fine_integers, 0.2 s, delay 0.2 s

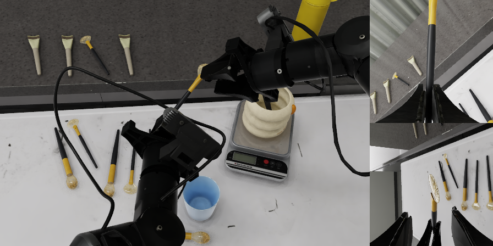R 400 -72 297, 33 78 -53, 1 -56 -83, 38. L 357 15 235, 96 -3 -27, -21 -70 -68, 6. Camera 8 -8 717, 59 -2 -81, -4 -100 0
39988,-7152,29683,-21431,1807,-3645,3781,35708,1494,23482,-20157,8794,-15550,568

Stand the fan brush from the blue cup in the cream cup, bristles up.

39915,-7131,29670,-21435,1786,-3608,3801,35777,1759,23951,-19796,8561,-15594,0
